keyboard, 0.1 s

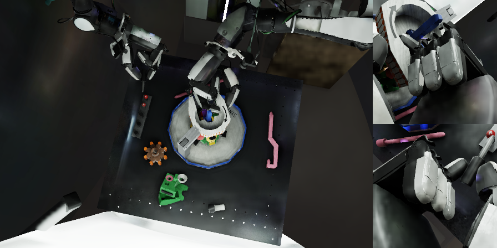R -124 1129 440, -1 75 -66, -99 -8 -7, 13, tips 20 90 71, 20 52 75, 16 74 8, 35 72 0, 52 73 -14. L 97 1029 316, 36 69 -63, -89 4 -46, 15, tips 33 -88 66, 30 -45 68, 20 -72 11, 36 -69 -3, 50 -67 -14. Camera 1182, 0 97 25, 100 0 0

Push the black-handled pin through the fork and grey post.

R> d6 r7 s12 k2 q3 j3 x13 L> x15
